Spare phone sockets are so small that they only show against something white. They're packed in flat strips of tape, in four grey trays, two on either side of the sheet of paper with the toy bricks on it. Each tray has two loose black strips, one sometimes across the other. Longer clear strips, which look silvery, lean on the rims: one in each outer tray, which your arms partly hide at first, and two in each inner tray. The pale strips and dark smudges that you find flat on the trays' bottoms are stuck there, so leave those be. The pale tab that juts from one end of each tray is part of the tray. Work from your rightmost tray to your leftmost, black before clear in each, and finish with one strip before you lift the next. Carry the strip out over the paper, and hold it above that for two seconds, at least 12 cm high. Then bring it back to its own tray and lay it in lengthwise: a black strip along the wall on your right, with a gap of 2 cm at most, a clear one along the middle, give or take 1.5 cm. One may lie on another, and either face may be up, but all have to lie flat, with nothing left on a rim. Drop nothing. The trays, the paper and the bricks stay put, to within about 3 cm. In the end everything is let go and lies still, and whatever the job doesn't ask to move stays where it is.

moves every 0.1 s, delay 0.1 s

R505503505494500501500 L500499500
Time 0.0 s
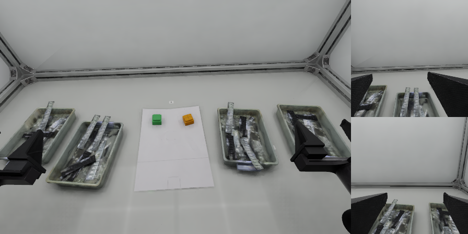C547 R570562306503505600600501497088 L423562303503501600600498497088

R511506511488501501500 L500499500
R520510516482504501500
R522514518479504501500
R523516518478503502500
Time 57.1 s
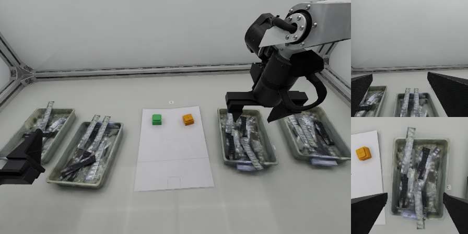C547 R548583325501599517600499496087 L423561303503500600600498497088

R499498500
R499498500
R499498499
hold
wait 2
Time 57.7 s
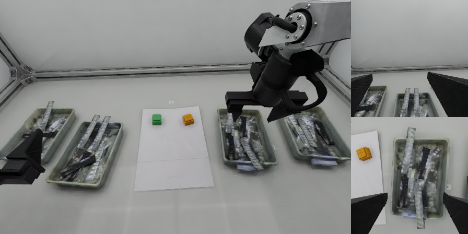C547 R548582325501598517600499496087 L423561303503500600600498497088

hold
hold
R502505506499502500460
R504510512497504500460
R507517519494507500462
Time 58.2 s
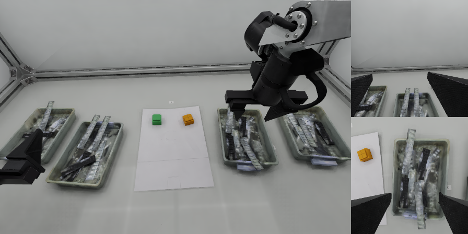C547 R547582326501598518600500495065 L423561303503500600600498497088

R509522522492508501481
R509523521492508501493
R508521518493507501500
R507518515494506501500
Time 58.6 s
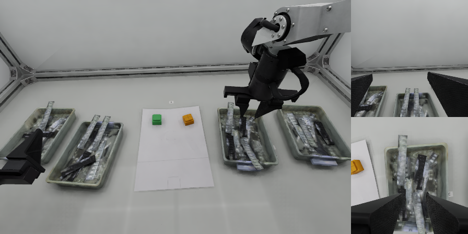C547 R550588334502599510599499485037 L423561303503500600600498497088

R505512509496504501500
R504510507496503500500
R503509506497503500500
R503509507497503501500
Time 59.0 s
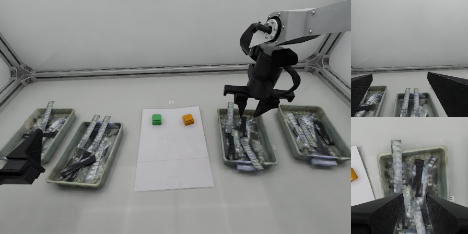C547 R551592337502600506598499480037 L423561303503500600600498497088

R503509506497503501500
R503508506497503501500
R503508505497502500500
R503508505497502500500
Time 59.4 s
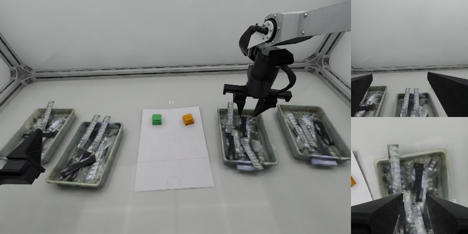C547 R552594340502600503597499477037 L423561303503500600600498497088

R503507504
R502505502
R502503500
R501502500
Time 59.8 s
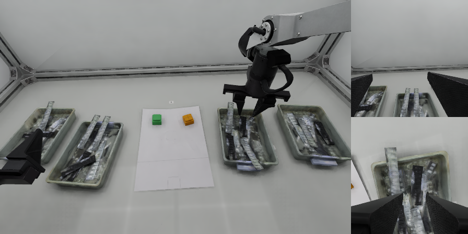C547 R552595341502600501597499476037 L423561303503500600600498497088

R501503500
R501503500
R501502500
hold
hold
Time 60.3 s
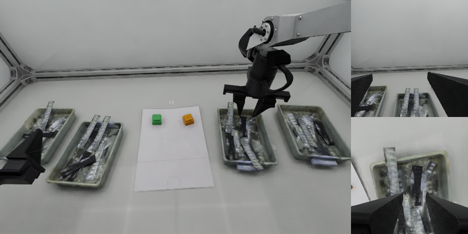C547 R553595341502600501597498476037 L423561303503500600600498497088

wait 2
R500510500
R501518500
R501522497
R502520496
R501516497
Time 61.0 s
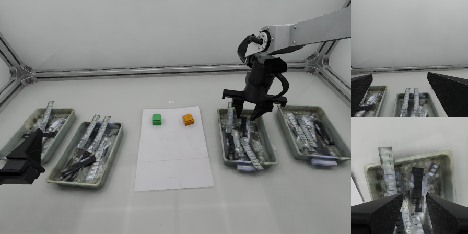C547 R553601341501600501597499476037 L423561303503500600600498497088

R501512498
R500510498
R500510498
R500510498
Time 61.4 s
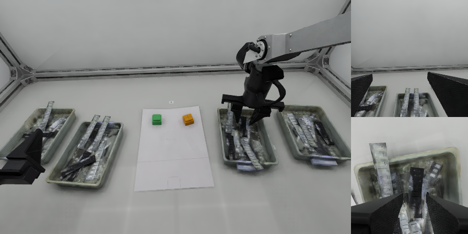C547 R553605341501600501597499475037 L423561303503500600600498497088

R500509498
R500507498
R500505499
R501503498500500500475
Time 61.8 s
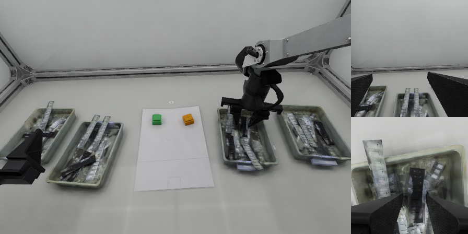C547 R553607341501600501597499475037 L423561303503500600600498497088

R500502499500500500475
R500502498499500500485
R499502498499500500492
R500502498500500500492
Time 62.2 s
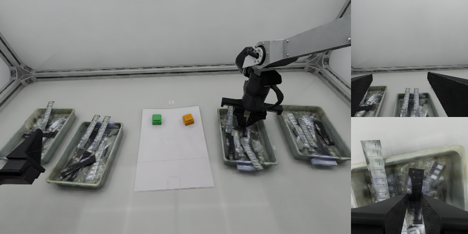C547 R553608341502600501597499475021 L423561303503500600600498497088

R500502499500500500492
R500502498
R500501498
R500501499
hold
R500501499
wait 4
R500492499
R500482499
R492466499500499500490
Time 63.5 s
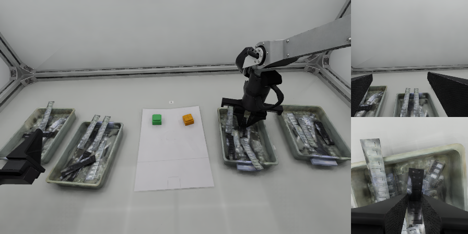C547 R553607340502600499597498475021 L423561303503500600600498497088

R484451503503497501490
R473455505505496501490
R468467502505497501490
R466476499504497500490
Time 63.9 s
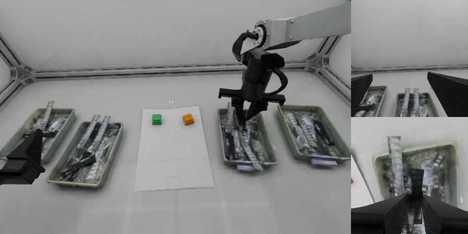C547 R548596338502600498597498477021 L423561303503500600600498497088

R466478497503496500490
R465478498503496501490
R465478498504496501490
R466478498503496501490
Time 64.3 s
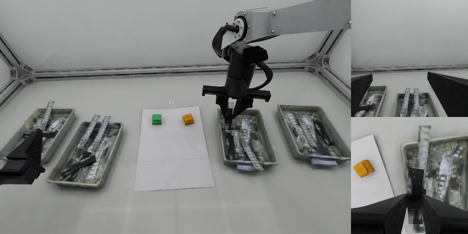C547 R536591335502600498598498481021 L423561303503500600600498497088

R466479497503496500490
R465479498503497501490
R465481497503496501490
R465480497503496501490
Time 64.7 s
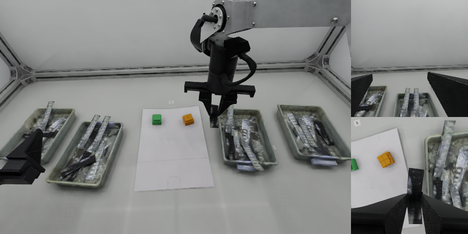C547 R524585333502600499599498484021 L423561303503500600600498497088

R465480496502496501490
R467482497502497501490
R472484498503497501490
R477486499503497501490
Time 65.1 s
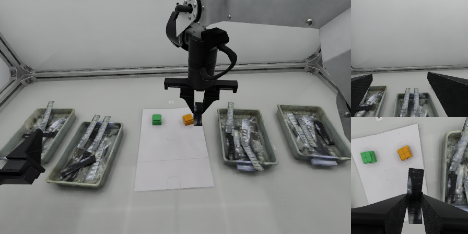C547 R512580331502600499599498488021 L423561303503500600600498497088

R486489500
R488490501
R489490500
R489489501
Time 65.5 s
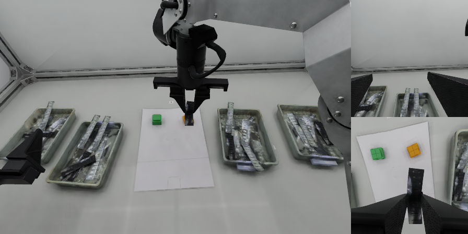C547 R507579330502600499599498490021 L423561303503500600600498497088

R489490500502499501490
R490490501
R491490501
R491490501502499501490
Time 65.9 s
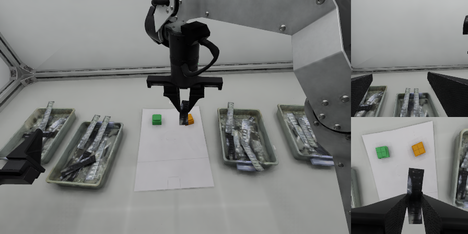C547 R504577329502600499600498490021 L423561303503500600600498497088

R492491501
R495492501
R497493501
R499493502
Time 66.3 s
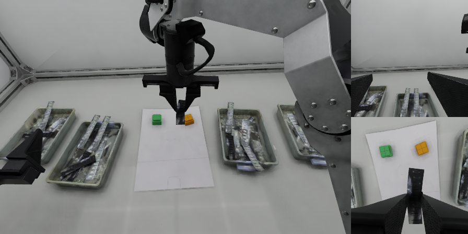C547 R502577329502600499600498491021 L423561303503500600600498497088

R499493502
R499493502
R499493502
R499494501
R499496501
R499497500
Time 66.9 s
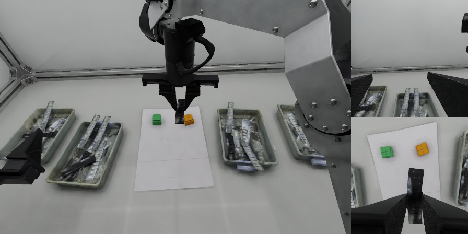C547 R502576329501600500600499491021 L423561303503500600600498497088

R500498500
hold
hold
hold
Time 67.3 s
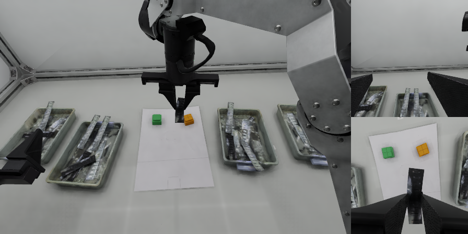C547 R501575329501600500600499491021 L423561303503500600600498497088

hold
hold
hold
hold
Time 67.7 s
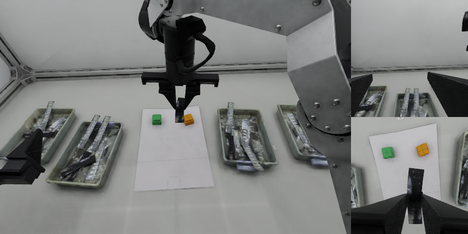C547 R501575329501600500600499491021 L423561303503500600600498497088

hold
hold
hold
hold
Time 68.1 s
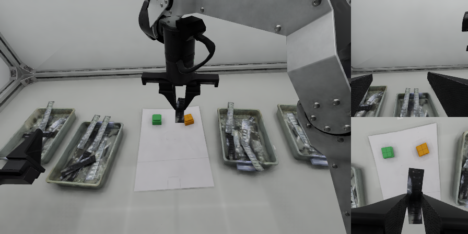C547 R501575329501600500600499491021 L423561303503500600600498497088

hold
hold
hold
hold
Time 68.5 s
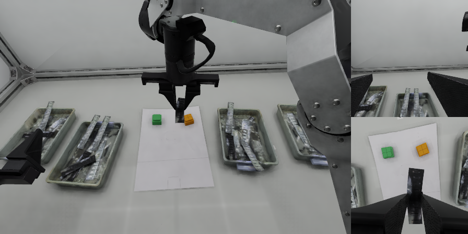C547 R501575329501600500600499491021 L423561303503500600600498497088

hold
hold
hold
hold
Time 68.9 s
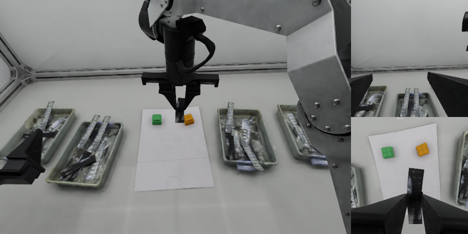C547 R501575329501600500600499491021 L423561303503500600600498497088

hold
hold
R512504501
R525508501
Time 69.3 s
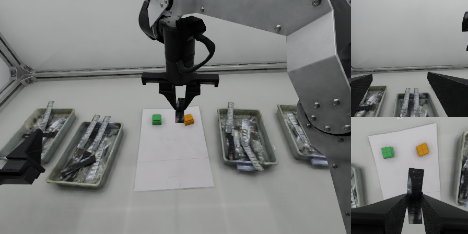C547 R502575329501600500600499491021 L423561303503500600600498497088

R534509501
R537508501
R535508500
R535509500
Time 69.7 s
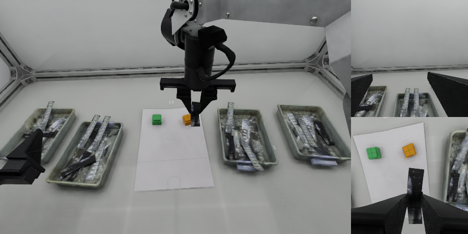C547 R513580329501600500600499491021 L423561303503500600600498497088

R535509501
R535509501
R534509501
R535510501
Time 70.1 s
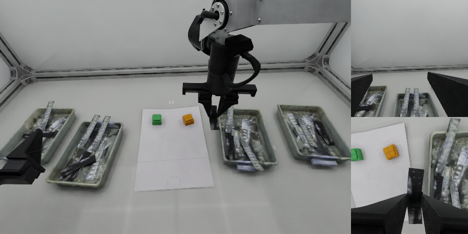C547 R525583329501600500600499492021 L423561303503500600600498497088

R535510501
R535510500
R534510500
R534510501
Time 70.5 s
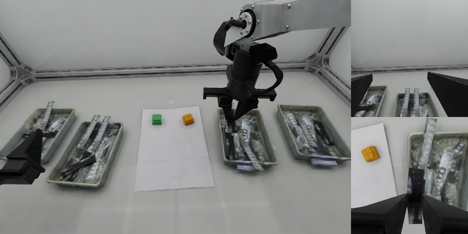C547 R538588330501600500600499492021 L423561303503500600600498497088

R535510501
R535510501
R534512500
R533513501
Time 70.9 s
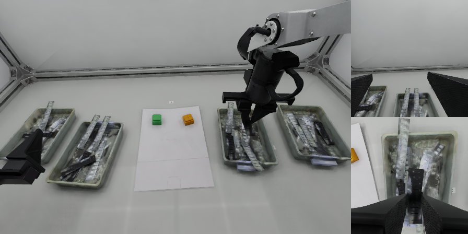C547 R550592330501600500600499492021 L423561303503500600600498497088

R526519500
R518522500
R511520499
R506519498
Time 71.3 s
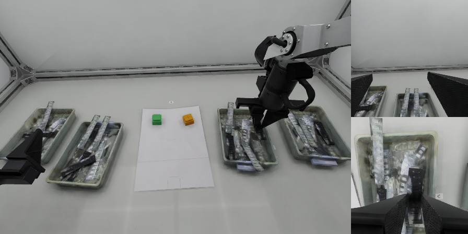C547 R559598331501600501600499491021 L423561303503500600600498497088

R503517499
R502515499
R502513499
R502511499
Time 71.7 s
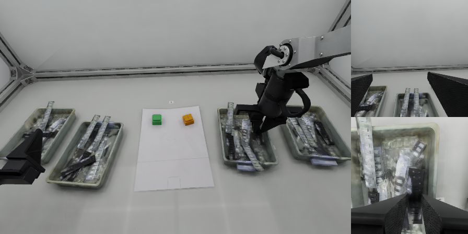C547 R560603331501600501600499490021 L423561303503500600600498497088

R502511499
R501509500
R501507500
R501506500
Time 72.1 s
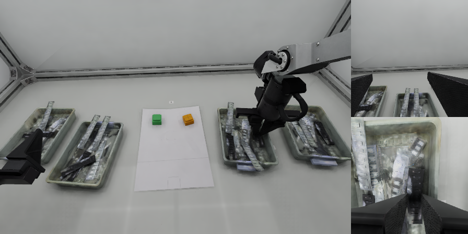C547 R560606331501600501600499490021 L423561303503500600600498497088

R499504500500500500514
R498503500500500500509
R498502500500500500505
hold
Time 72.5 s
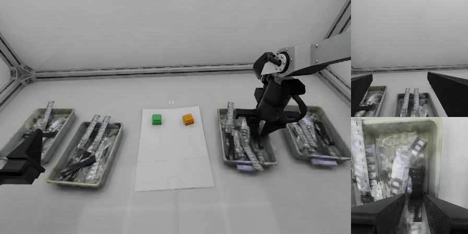C547 R560607331501600501600499490030 L423561303503500600600498497088

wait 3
R500492500
R500482500
R493469498500500500509
R486460498502500500509
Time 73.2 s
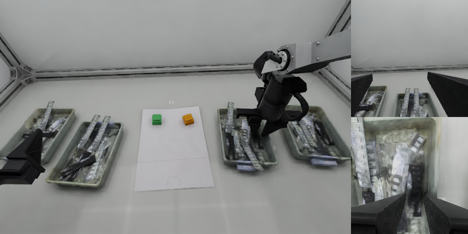C547 R560604329501600499600499490031 L423561303503500600600498497088

R476471494502499500505
R470486491
R469496487501499500493
R474499487500499500493
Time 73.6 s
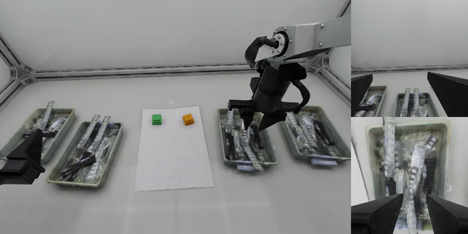C547 R552596327501600500599499489036 L423561303503500600600498497088

R479498490501499500495
R487498495
R490499496
R490499496
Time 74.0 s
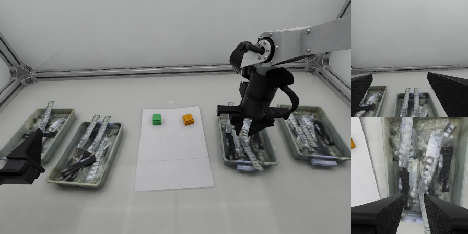C547 R545596323502600500600499490031 L423561303503500600600498497088

R490499495
R491499496
R492499497
R492499497
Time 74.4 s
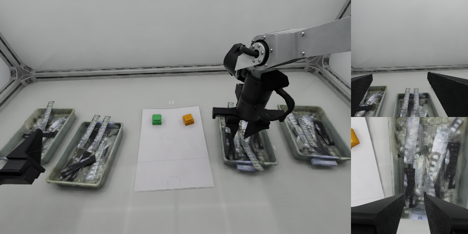C547 R542596321502600500599498490031 L423561303503500600600498497088

R492498497
R493498498
R496498499
hold
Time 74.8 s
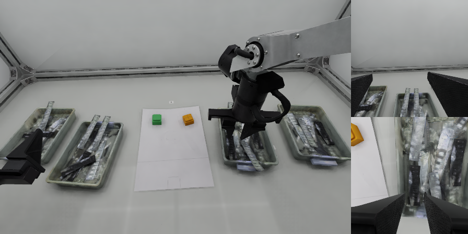C547 R539596320502600500600498490031 L423561303503500600600498497088

hold
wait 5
R501510501
R501518501500499500500
R502521499
